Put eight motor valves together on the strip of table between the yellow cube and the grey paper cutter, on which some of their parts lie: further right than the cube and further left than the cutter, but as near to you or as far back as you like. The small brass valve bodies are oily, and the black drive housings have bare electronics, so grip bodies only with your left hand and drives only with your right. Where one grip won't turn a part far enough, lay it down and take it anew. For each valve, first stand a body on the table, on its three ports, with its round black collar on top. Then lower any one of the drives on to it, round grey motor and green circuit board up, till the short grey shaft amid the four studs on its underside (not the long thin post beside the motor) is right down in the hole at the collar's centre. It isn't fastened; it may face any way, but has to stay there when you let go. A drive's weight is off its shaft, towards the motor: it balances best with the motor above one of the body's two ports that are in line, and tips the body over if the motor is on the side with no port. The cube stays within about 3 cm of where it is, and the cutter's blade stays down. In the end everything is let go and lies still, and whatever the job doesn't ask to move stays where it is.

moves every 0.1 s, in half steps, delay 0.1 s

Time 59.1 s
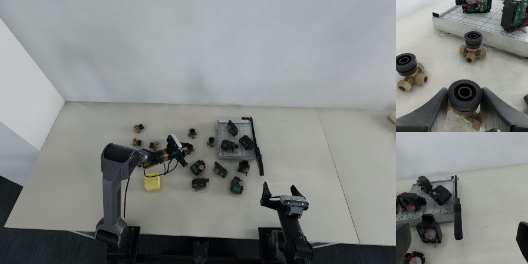C557 R578695323506528596599512491100 L492729382576542549552506415030

L512502496499500490490
L512502496501500491490
L512498496501502491490
L513492499503502492490
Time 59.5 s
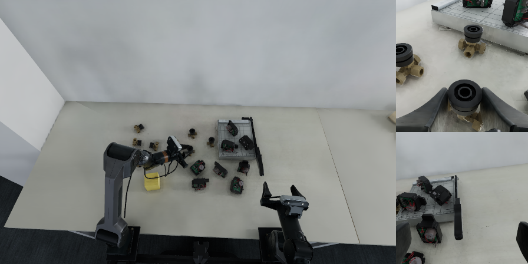C557 R578695323506528596599512491100 L492732382577541549553503415030

L511490498503502492490
L511490498504502493490
L510490499503502495490
L510490499
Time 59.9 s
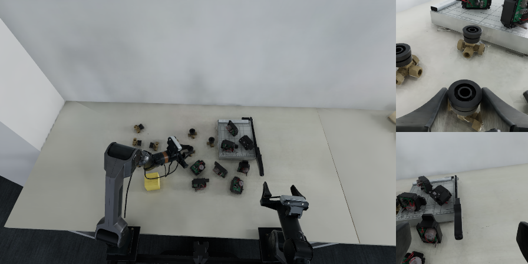C557 R578695323506528596599512491100 L493732381577540549553502415030

L508490498
L507492500
L503492502
L501494503
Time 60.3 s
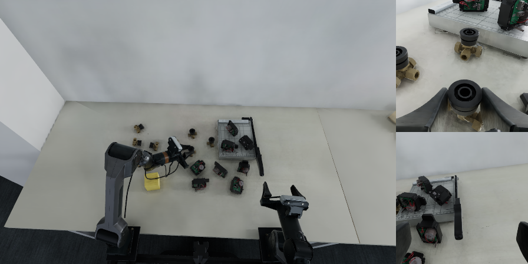C557 R578695323506528596599512491100 L493732381578539549552502415030

L501496503
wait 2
L502502501
L500508500
L500508500
L500506500
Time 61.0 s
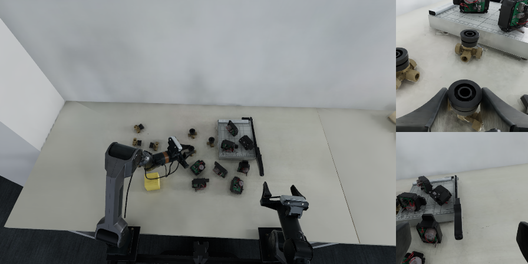C557 R578695323506528596599512491100 L494732381578538549552502415030

L500504500500500500517
L500502500500500500517
L500502500500500500511
L498508499
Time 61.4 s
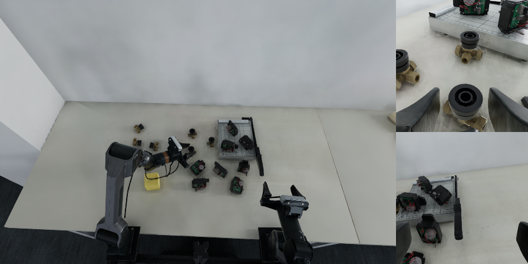C557 R578695323506528596599512491100 L494731381579537549552502415045

L497508498
L497508498
L497508498
L498508499
L498506499
L498504499
hold
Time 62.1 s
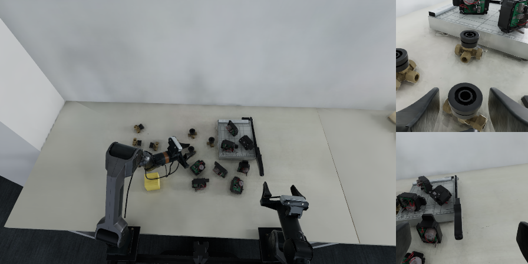C557 R578695323506528596599512491100 L494732381579537549552502415045

hold
L477482487
L455458477
L439450497499492504513
L432452526500482507513
L433462542498476511506
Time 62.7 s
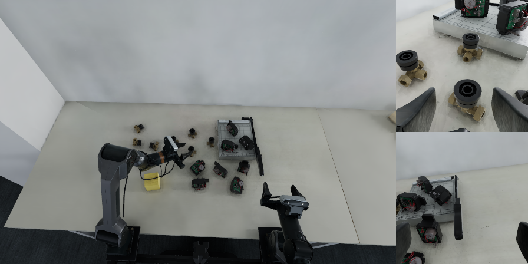C557 R578695323506528596599512491100 L488726380577538551554504416055

L438470552496472509500
L440472563497468508500
L443472570498466506500
L441466573499464504500
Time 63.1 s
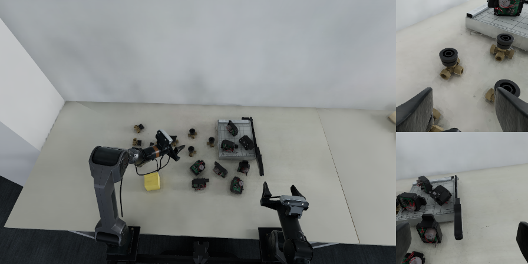C557 R578695323506528596599512491100 L479723388566544560565506424058

L438462574499464504500
L439460570498464503500
L436456566497464501500
L434454562498462499500
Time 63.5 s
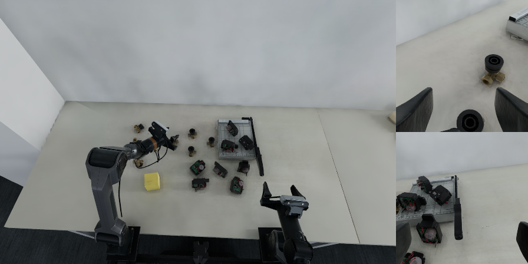C557 R578695323506528596599512491100 L470719400552548571577508437058

L436456556498464499500
L434452552498464496500
L430446550496462495500
L437448544497466493500
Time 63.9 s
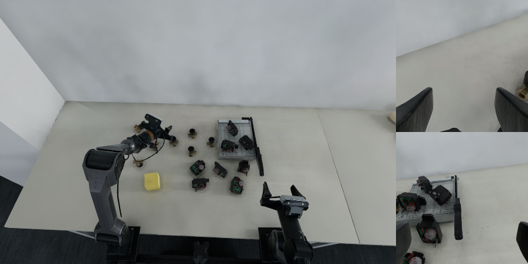C557 R578695323506528596599512491100 L461714408538550578588508453058

L430442542497460491500
L422436541495456489500
L415428537495452487500
L413424533494450484500
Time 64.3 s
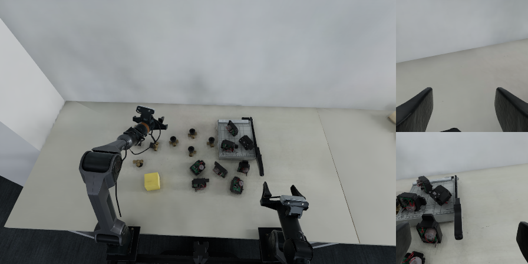C557 R578695323506528596599512491100 L452708414524551582595505469058

L418422525495452479500
L422424515491452477500
L428424507491454474500
L432424500492456473500
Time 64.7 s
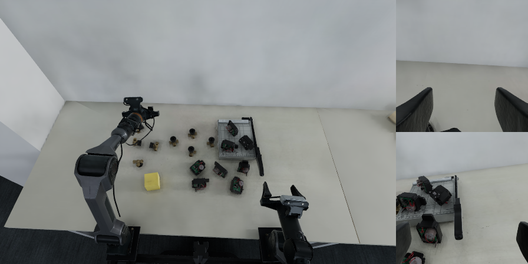C557 R578695323506528596599512491100 L438696420504555584600494499058

L441430491491458470500
L445438485490460469500
L456462480485462468500
L462482477484464467500
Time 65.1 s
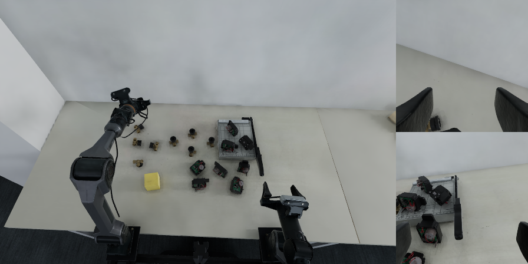C557 R578695323506528596599512491100 L430687419494561579595480522058

L471510475479466467500
L475528473476468467500
L481542471475470469500
L486552471472472469500
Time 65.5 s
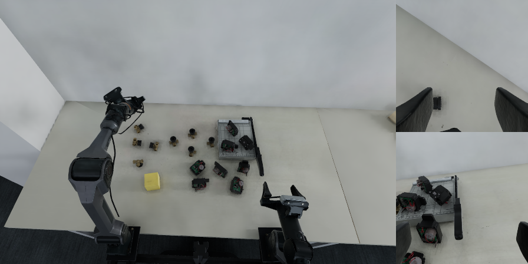C557 R578695323506528596599512491100 L426688415492570571587469540058

L490554469471472468500
L492552468471472468500
L498548467472472467500
L501546467471472468500
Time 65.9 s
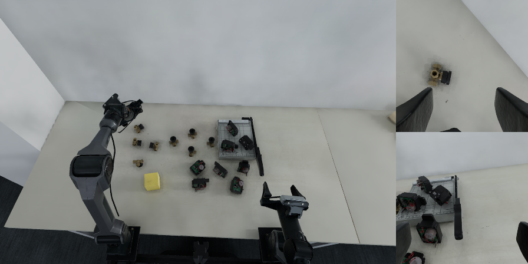C557 R578695323506528596599512491100 L425699410496583555572464559058

L506542466471474468500
L507540464471474468500
L510536463471474468500
L513532463471474468500
